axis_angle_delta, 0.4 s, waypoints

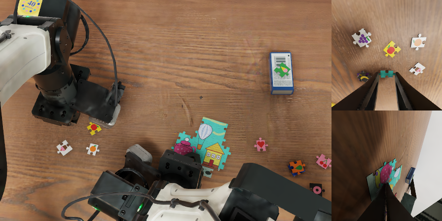R 279 16 12, 76 -27 -58, 56 -15 81, 0. L 348 229 26, -3 1 -100, -97 22 3, 28. Camera 5 1 850, 39 7 -92, 6 -100 -5

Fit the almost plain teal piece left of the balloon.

right position: -1.4 -0.4 -2.6; rotation: 0.04 1.00 0.09 6.2
left position: -0.1 -12.4 2.1; rotation: -0.07 -0.63 0.77 5.4; gripper: 2.3
